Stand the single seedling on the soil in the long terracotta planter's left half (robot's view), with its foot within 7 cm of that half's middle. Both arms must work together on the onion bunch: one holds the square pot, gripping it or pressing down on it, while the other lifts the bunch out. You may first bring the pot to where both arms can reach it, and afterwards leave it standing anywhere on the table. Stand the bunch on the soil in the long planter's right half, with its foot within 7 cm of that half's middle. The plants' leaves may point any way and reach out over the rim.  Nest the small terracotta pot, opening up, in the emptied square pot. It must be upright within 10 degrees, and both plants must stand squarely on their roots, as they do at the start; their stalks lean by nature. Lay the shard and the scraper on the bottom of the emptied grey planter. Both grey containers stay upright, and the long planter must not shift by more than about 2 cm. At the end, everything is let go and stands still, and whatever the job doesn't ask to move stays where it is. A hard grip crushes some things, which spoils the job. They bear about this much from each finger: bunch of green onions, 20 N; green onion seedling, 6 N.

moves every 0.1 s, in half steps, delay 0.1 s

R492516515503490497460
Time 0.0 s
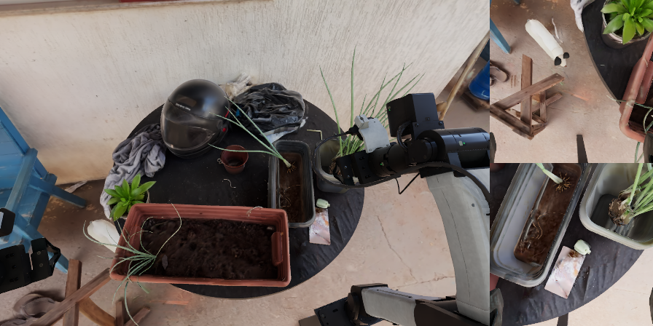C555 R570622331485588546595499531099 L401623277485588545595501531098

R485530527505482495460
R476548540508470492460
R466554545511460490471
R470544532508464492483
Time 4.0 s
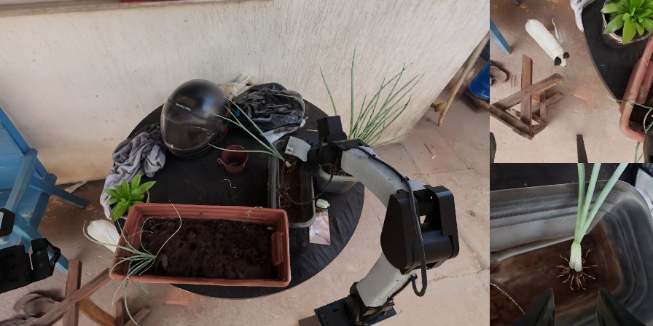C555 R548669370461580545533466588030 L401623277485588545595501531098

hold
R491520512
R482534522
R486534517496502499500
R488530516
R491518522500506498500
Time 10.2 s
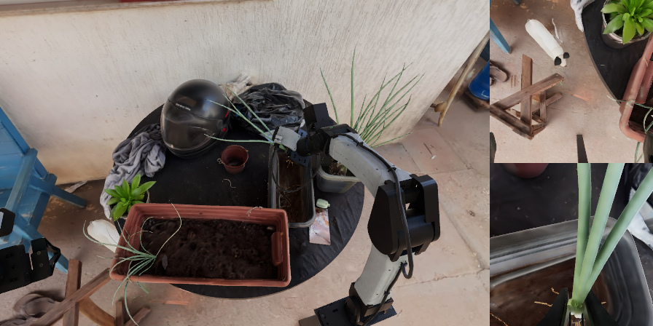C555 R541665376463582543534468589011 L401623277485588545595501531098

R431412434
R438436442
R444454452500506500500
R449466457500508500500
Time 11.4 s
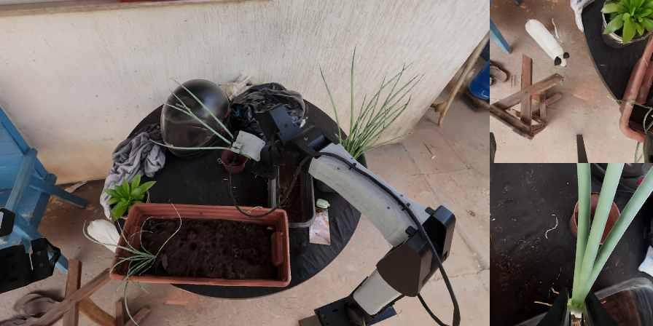C555 R510641350461581544531467589011 L401623277485588545595501531098

R458494471
R459502476500500498500
R451510472499500496500
R436514460499498496500
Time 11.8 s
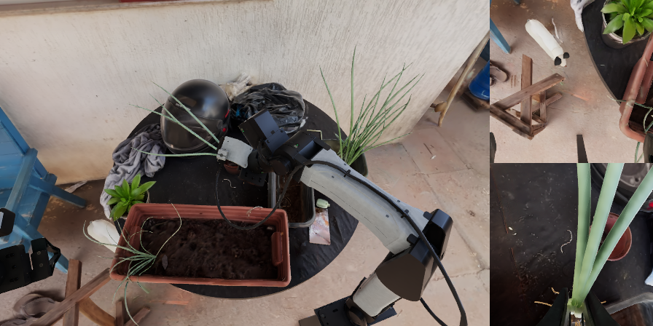C555 R502638343458580543528466590011 L401623277485588545595501531098

R450518476
R453528481498502493500
R446530477498500493500
R430528465498498493500
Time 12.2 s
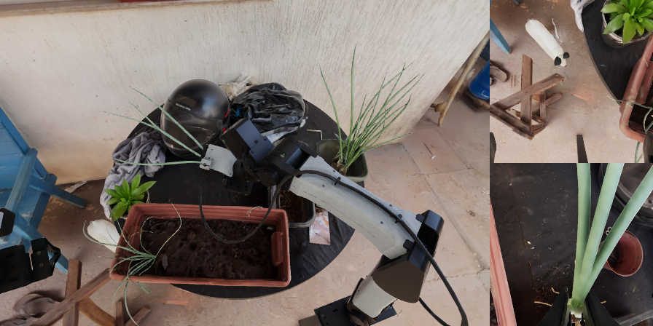C555 R492636336455579542525466591011 L401623277485588545595501531098

R450530478498500493500
R451530480498502493500
R446530477500502492500
R430530465499498494500
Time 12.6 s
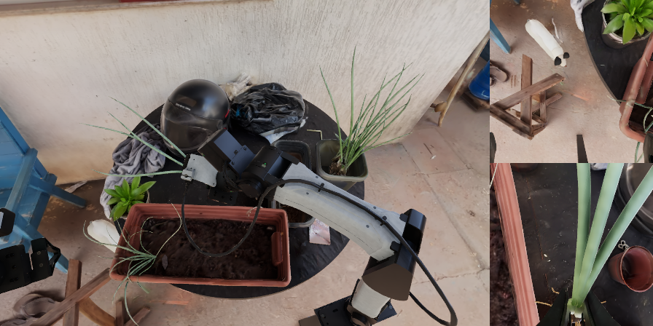C555 R483636329454579540522466591011 L401623277485588545595501532098

R450532476499500494500
R451534480500500492500
R444532476500500492500
R428534466499496494500
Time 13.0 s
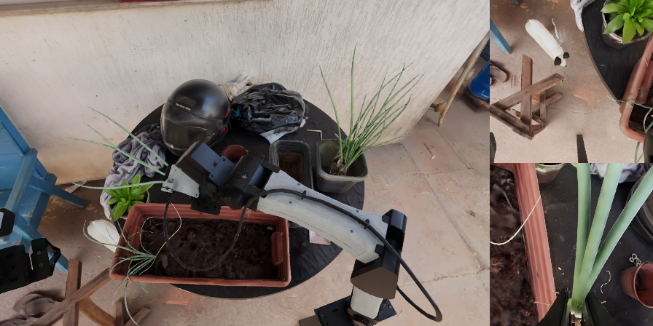C555 R474637323453579539519466592011 L401623277485588545595501532098

R448538475500498492500
R450538478500498492500
R443536474502498492500
R426538464501496494500
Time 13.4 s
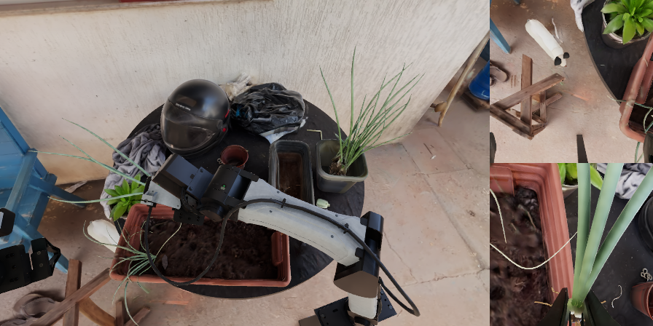C555 R465637317452579537515466593011 L401623277485588545595501532098

R448542475500496492500
R450548478501494494500
R443548474503492495500
R428550464503488497500
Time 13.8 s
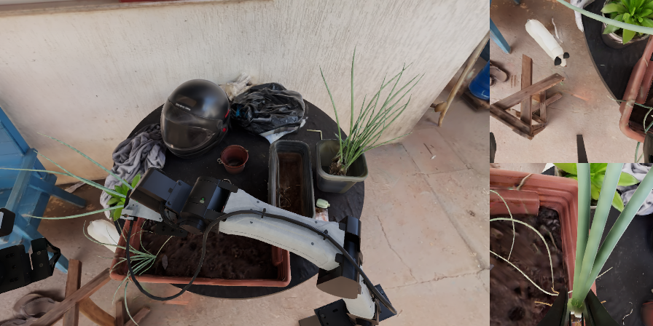C555 R457639311450579535511466593011 L401623277485588545595501532098

R443548472503490497500
R457568483504482499500
R465580490508474502500
R486584488506476493500
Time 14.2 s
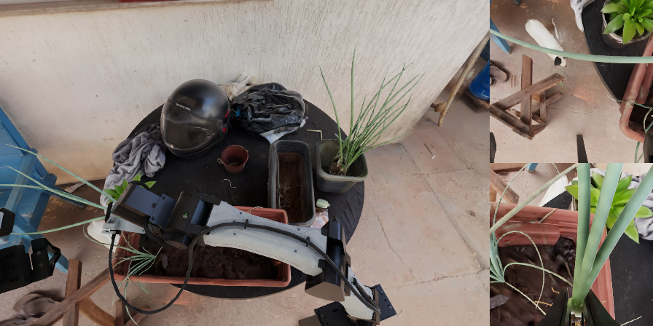C555 R445643306443575533507464593011 L401623277485588545595501532098

R503572488502476490500
R502550492503478497500
R504536493503482497500
R506538493500486492500
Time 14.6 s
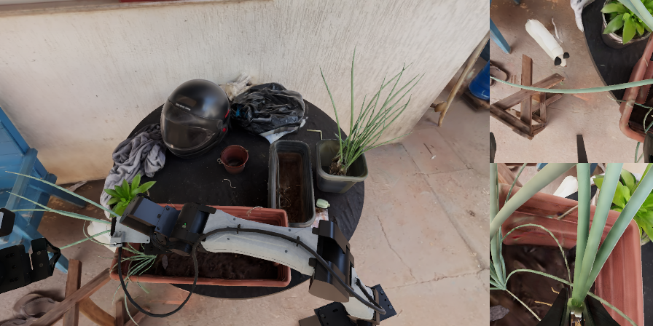C555 R444654304441576529497462593011 L401623277485588545595501532098

R505538497500490492500
R504542499500494492500
R506544499500496492500
R506546501498496491500
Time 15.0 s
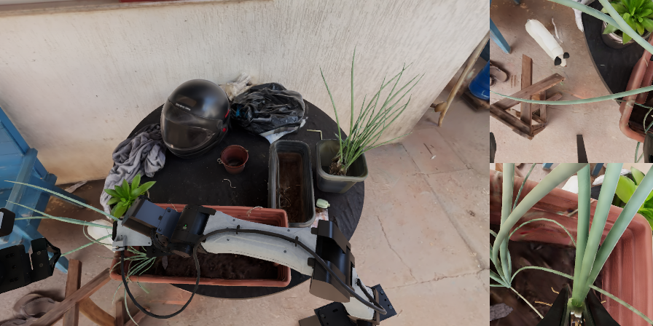C555 R444655303441576527494462592011 L401623277485588545595501532098

R506548501498496489500
R504550501498496489500
R504556501498496489500
R504562501497496487500
R506562501497496487500
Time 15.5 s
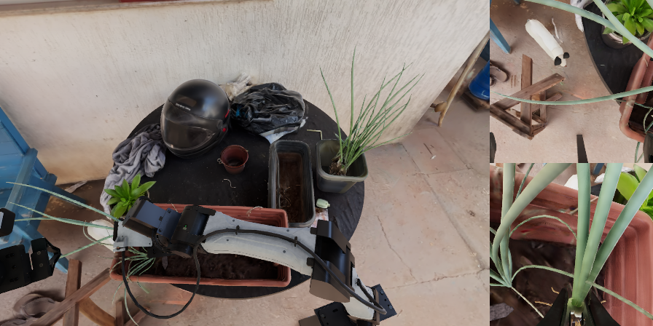C555 R444656303442577527494463593011 L401623277485588545595501532098

R504560501497496487500
R504560501499496487500
R504560501499496487500
R506560501499496487500
R506560501499496487500
R503552503498496489500
R501532502498498493500
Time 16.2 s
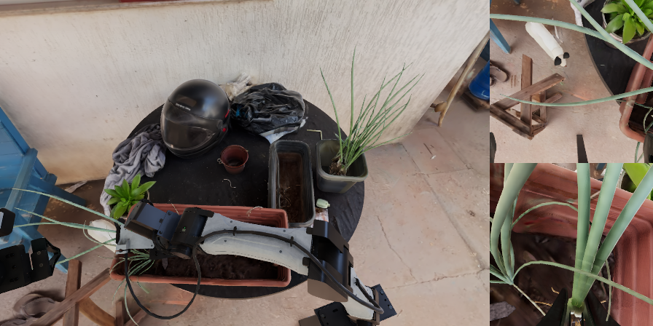C555 R444661303444579526491463593011 L401623277485588545595501532098

R501510504
R501506502
R501506502
R501506502
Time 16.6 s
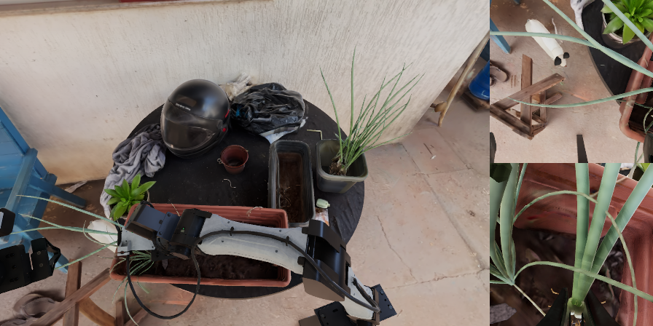C555 R444663303445580525490464593011 L401623277485588545595501532098

R501504502
R501504502
R501504502
R501504502
R501504502
R501504502
R501504502
R501504502
R501504502
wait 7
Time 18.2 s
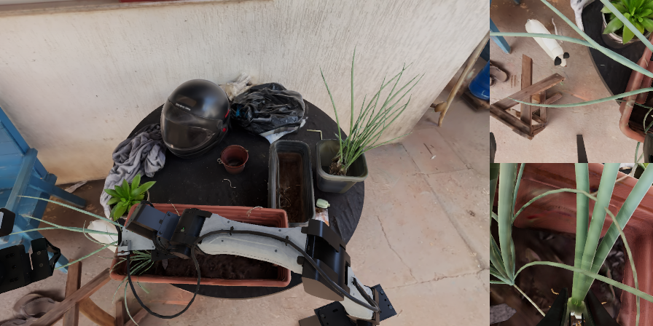C555 R444664303445580524490464593011 L401623277485588544595501532098

hold
hold
hold
hold
R500496500502500500519
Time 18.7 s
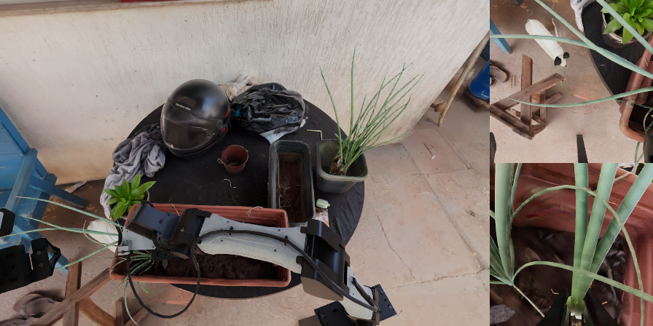C555 R444664303445580524490465593011 L401623277485588544595501532098

R500496500502500500519
R499492498501500502509
R497486495
R497486495
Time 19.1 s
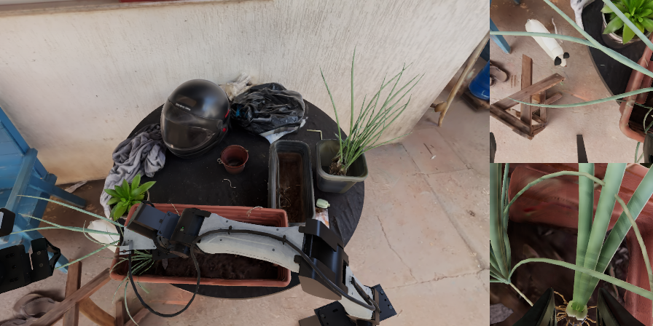C555 R445666304447581525490465593030 L401623277485588544595501532098

R497486495
R497486495
R497486495
R499486498
R498486500
R500488500
R498488500
R500488500
R500486500
R500488500
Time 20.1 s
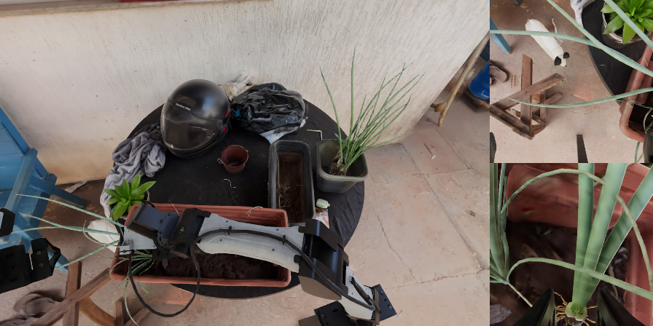C555 R445666304446581525490465593030 L401623277485588544595501532098

R500490500
R500496500
hold
hold
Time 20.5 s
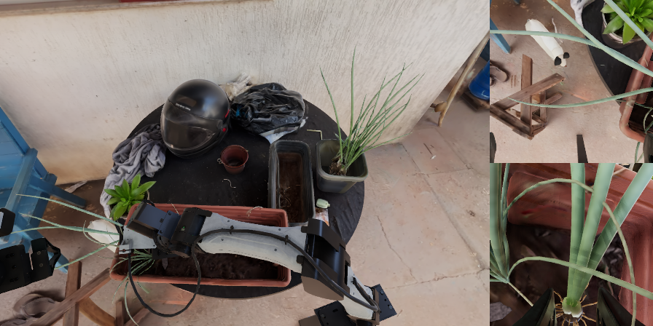C555 R445664304446580525490464593030 L401623277485588544595501532098

hold
R514478491
R530458485
R541448477496504501500
R540448471491508502500
R527476474481520504500
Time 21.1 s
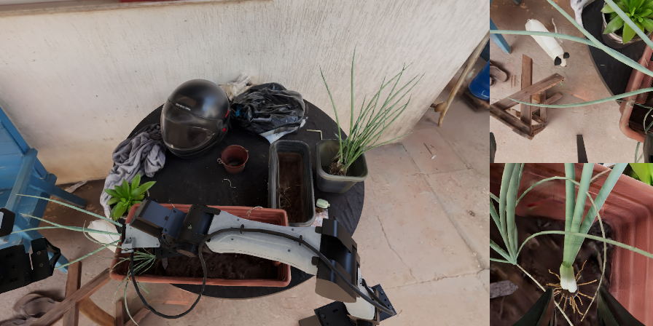C555 R449657303445580525491464593030 L401623277485588544595501532098

R515500479472532504500
R510518484467540502500
R508520483462542503500
R502516482461544507500
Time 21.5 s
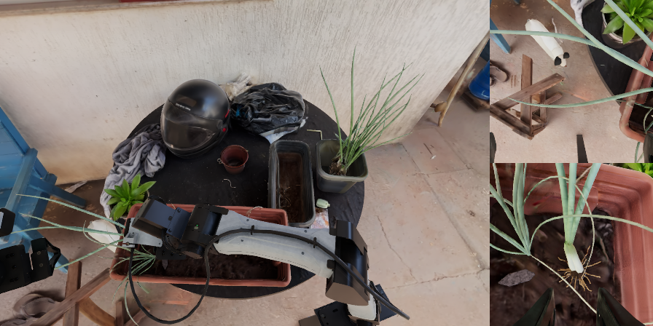C555 R453654300447581524505474597030 L401623277485588544595501532098

R500514482461544507500
R498514481459544507500
R497514479459544509500
R491514477458544511500
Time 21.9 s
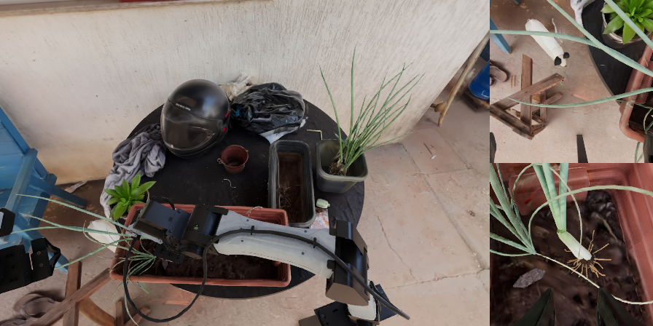C555 R455655299450583523527490596030 L401623277485588544595501532098

R491516477458544511500
R493518476459544509500
R494522474457544508500
R496526474457544506500
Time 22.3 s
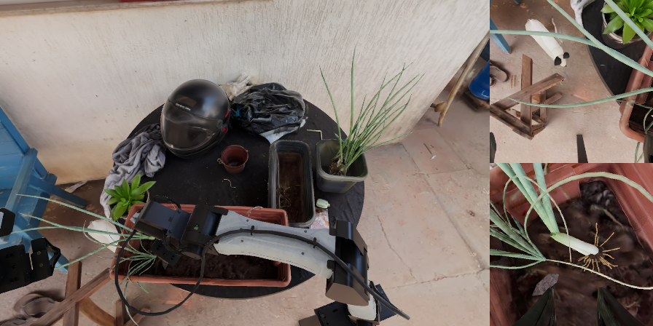C555 R454656298449583521548508587030 L401623277485588544595501532098

R496530472455542506500
R498532473456542504500
R498536473456542504500
R498536473456542504500
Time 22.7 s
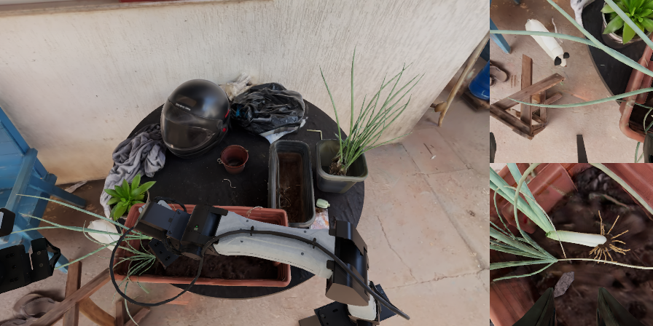C555 R454657296449584517565525572030 L401623277485588544595501532098

R498536473456542504500
R496534472457544506489
R495532470457544506489
R497530468457542506486
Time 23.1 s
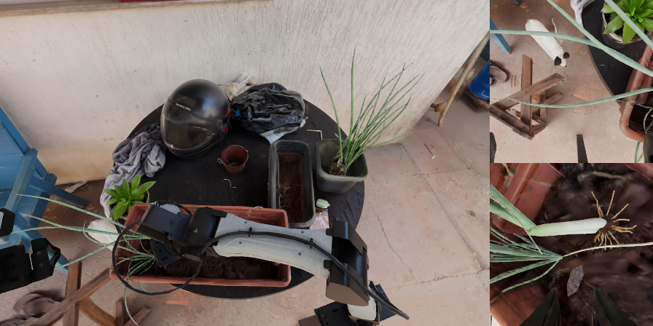C555 R454660295449585513576537554024 L401623277485588544595501532098

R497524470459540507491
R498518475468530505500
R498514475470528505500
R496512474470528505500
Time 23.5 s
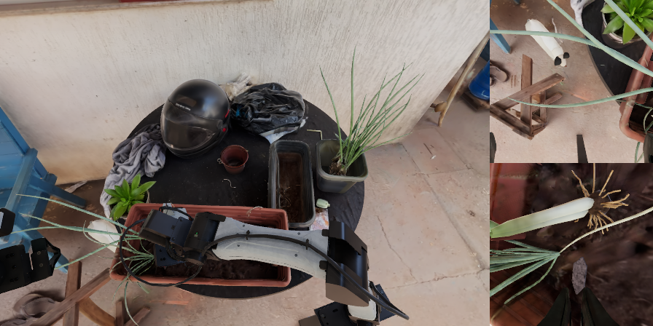C555 R454664292449585510583546531011 L401623277485588544595501532098

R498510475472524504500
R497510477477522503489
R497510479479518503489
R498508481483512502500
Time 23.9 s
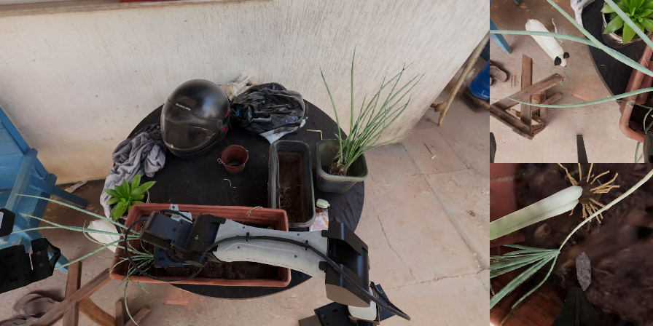C555 R454665291448585508585551513000 L401623277485588544595501532098

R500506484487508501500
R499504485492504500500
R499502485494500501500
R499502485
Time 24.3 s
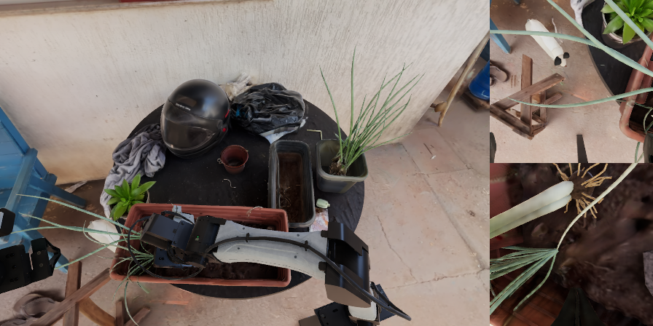C555 R454666290447585507585552507000 L401623277485588544595501532098

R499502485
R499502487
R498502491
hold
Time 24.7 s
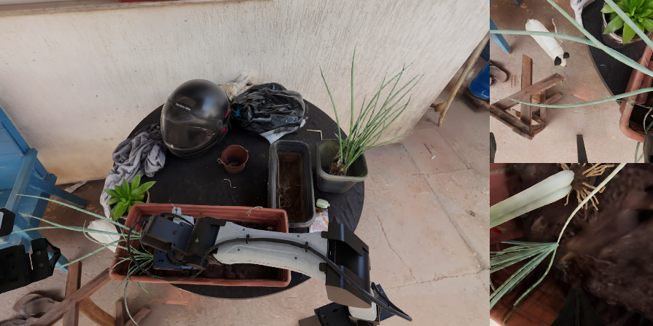C555 R454666289447585505585552507000 L401623277485588544595501532098

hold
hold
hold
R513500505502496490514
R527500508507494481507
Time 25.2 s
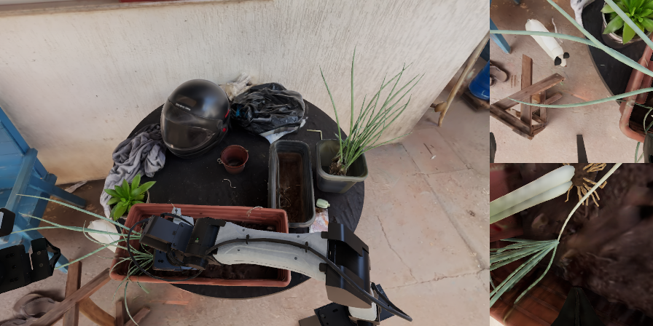C555 R454666288448585504585552506002 L401623277485588544595501532098

R539492518511488472506
R537484527518482469500
R539492536521478466510
R536512537521478462508
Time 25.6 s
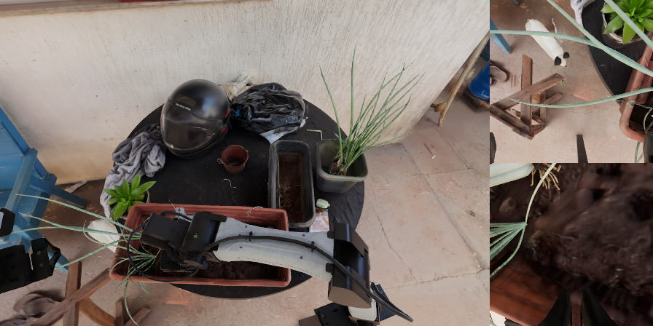C555 R463663287462593502592537512012 L401623277485588544595501532098

R526522539520482470500
R521522540518484476507
R521518540516488475506
R521518540516490477500
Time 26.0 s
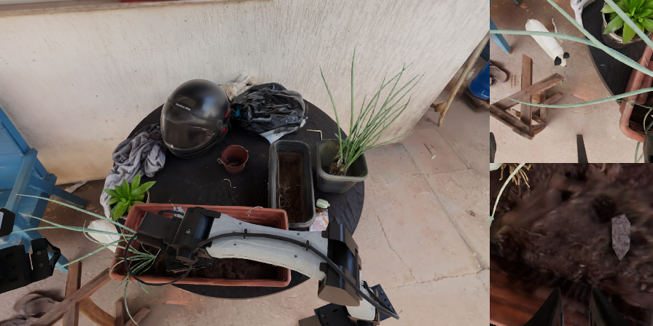C555 R469663288477597505595522523022 L401623277485588544595501532098

R515520539515490481500
R514520534513492480500
R514518534511492482500
R512518534511494482500
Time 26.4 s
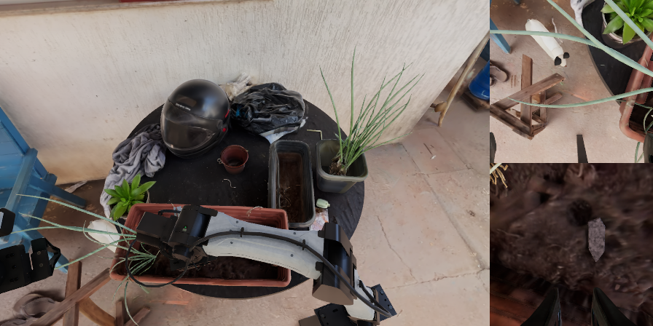C555 R472664289484599507595513528023 L401623277485588544595501532098

R514520534511494482500
R511518533512494484500
R507518530509496488500
R504516528508498492500
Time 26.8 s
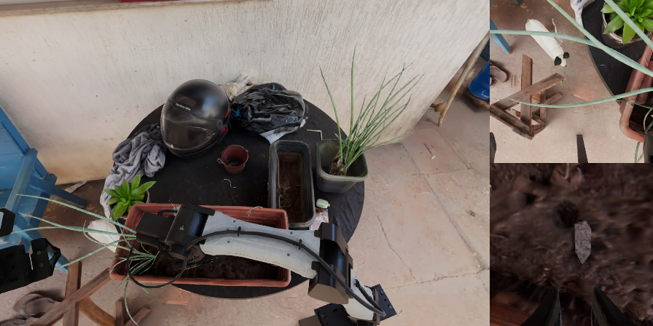C555 R474664290489599509595507531023 L401623277485588544595501532098

R500516527506500493500
R500516527506500491500
R500516525506500493500
R500516525506500493500
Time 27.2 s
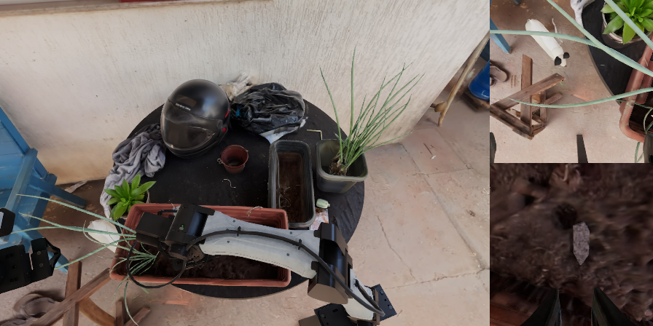C555 R474664291490599510595506531023 L401623277485588544595501532098

R503514521506500493500
R501508515
R501502506
hold
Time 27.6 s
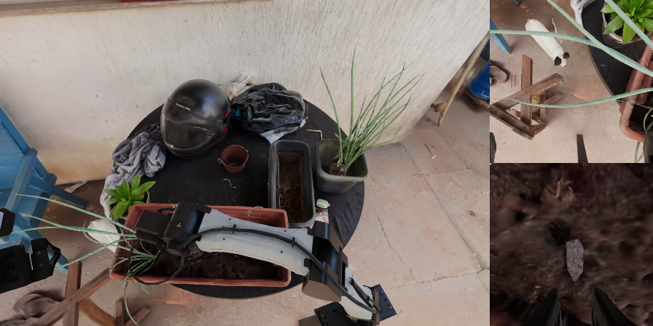C555 R474666294493599512595503532023 L401623277485588544595501532098

hold
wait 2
R498516501
R497530503499500498500
R499540506
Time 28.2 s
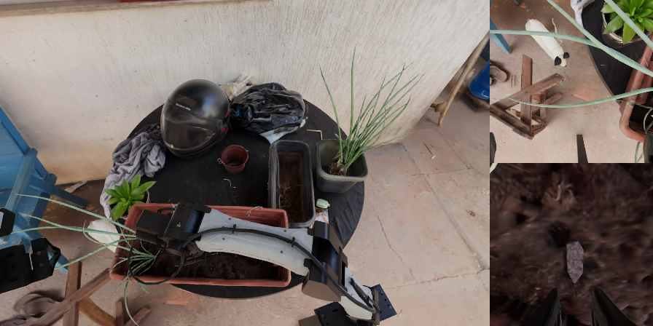C555 R474666294492599513595503532023 L401623277485588544595501532098

R505544503498500491500
R508542502498500491500
R506536499498500493500
R506534499498500493500
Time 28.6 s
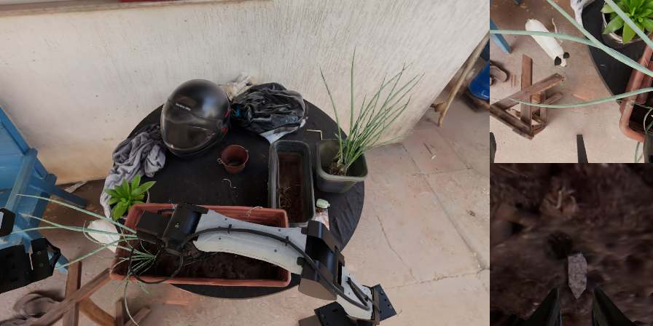C555 R473670295494599513595502532023 L401623277485588544595501532098

R506536499498500493500
R507538498
R507536498
R509528498
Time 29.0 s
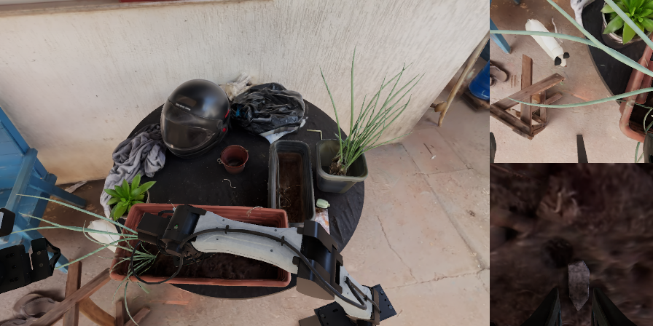C555 R473673295495599512595501532023 L401623277485588544595501532098

R509522498
R507520498
R507518498
R507516498
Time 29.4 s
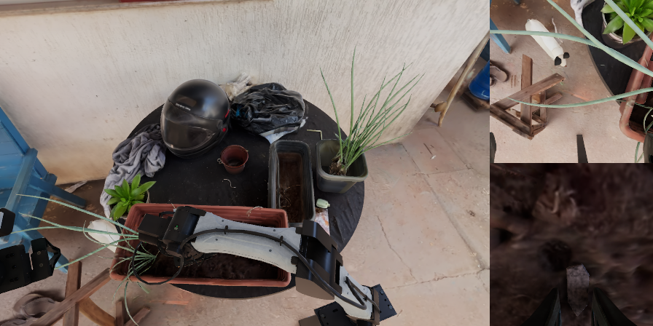C555 R473674295495599512595500532023 L401623277485588544595501532098

R507516498
R507514498
R504510499
R505510497499500498477
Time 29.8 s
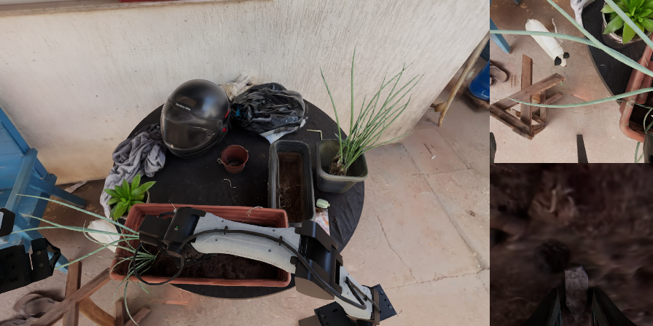C555 R473675295496599512595500532023 L401623277485588544595501532098

R505510497499500498477
R505510497499500498488
R505510497499500498488
R505510497499500498488
R505510497
R505510497
R505510497
R505510497
R505510497
R505510497
R505510497
R505510497
R508480500
R512450501
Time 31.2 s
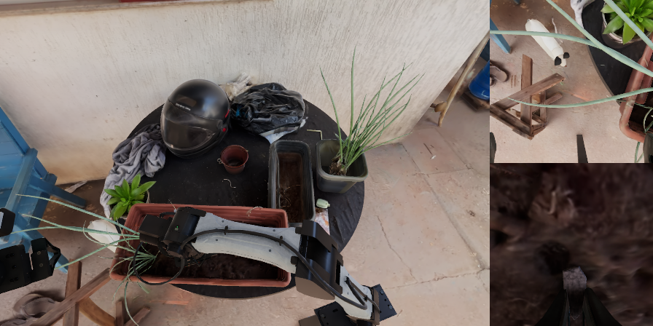C555 R473675295496599512595500532013 L401623277485588544595501532098

R538424523498504500490
R551404545500508508490
R564406552502510511490
R563400546503508515490
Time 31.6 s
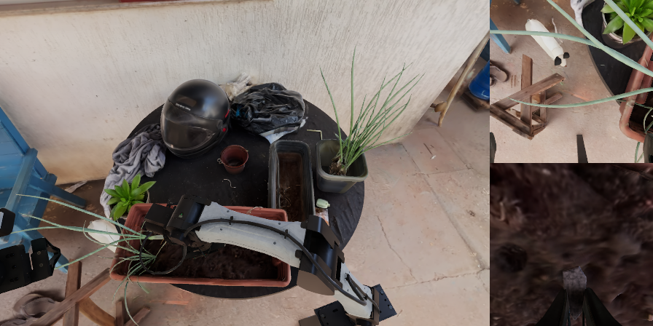C555 R481670300503599511596494528013 L401623277485588544595501532098

R564412534504504511490
R547438519501502506490
R550450522501502506490
R557452528501502506490
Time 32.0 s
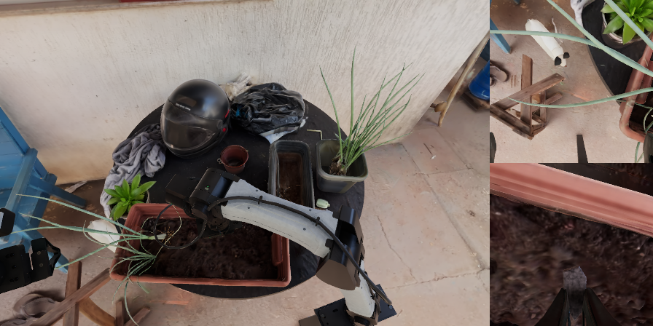C555 R490660308500599512597497523013 L401623277485588544595501532098

R570442535500504508490
R552444525502502509490
R553452521502504509490
R558462524501506506490
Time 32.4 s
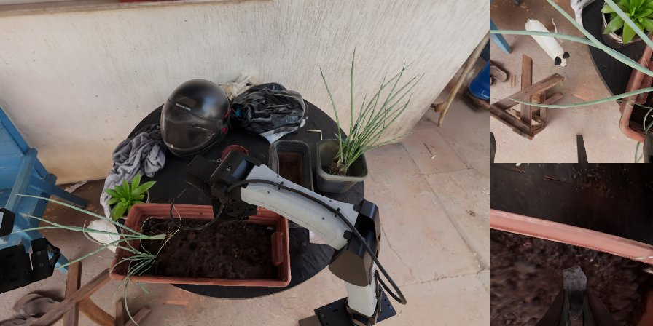C555 R499656315501599512598497519013 L401623277485588544595501532098

R570464535499510506490
R554464525500508508490
R552468523500508508490
R556474524500508508490
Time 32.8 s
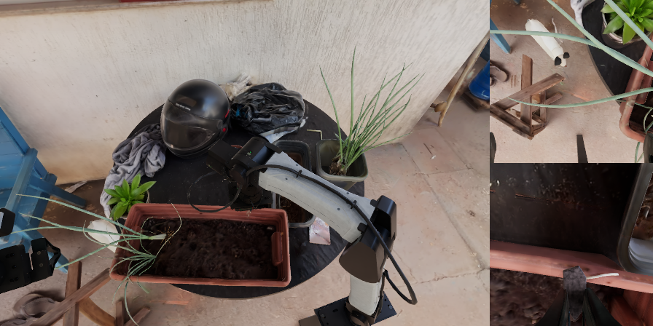C555 R510655322502599512599496513013 L401623277485588544595501532098

R568478533500512508490
R550478524502508509490
R545484525504508509490
R547490526504510509490
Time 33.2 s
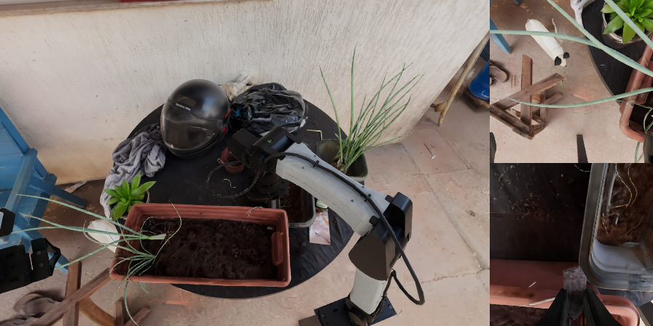C555 R520655328504599511600495505013 L401623277485588544595501532098

R561496535502514509490
R545490525504510509490
R539502518504506509490
R537516515504502509490
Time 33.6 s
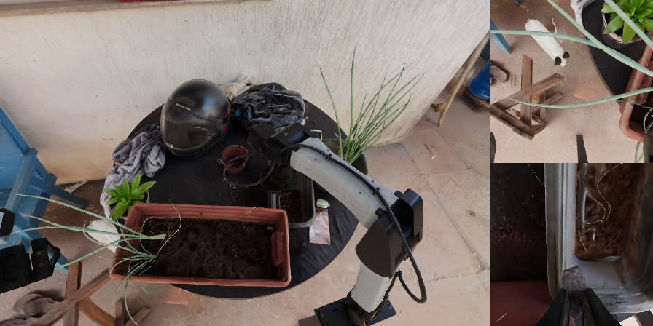C555 R530659335505599510600496497013 L401623277485588544595501532098

R547526519502504509490
R534514512502502507490
R522522503502500507490
R514534501504498509490
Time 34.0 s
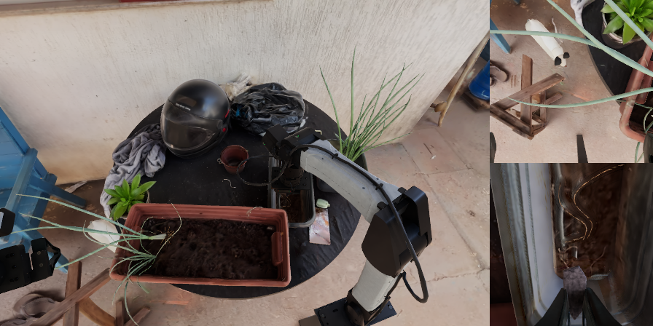C555 R537667339505599510600496493013 L401623277485588544595501532098

R519548498504500509490
R514526495502500507490
R507524496502500507490
R500528502506500510490
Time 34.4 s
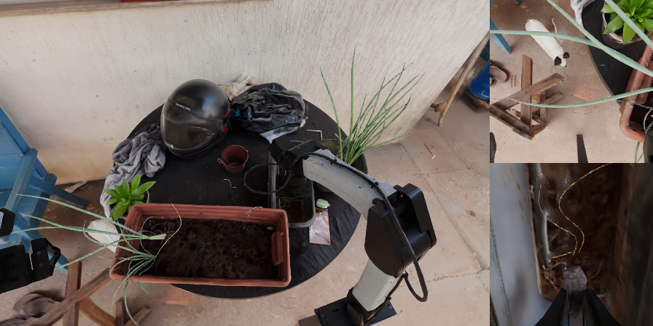C555 R541677339505599509600495492013 L401623277485588544595501532098

R500522498504500509490
R499520494501498506490
R494518499502498507490
R494522499502498507490
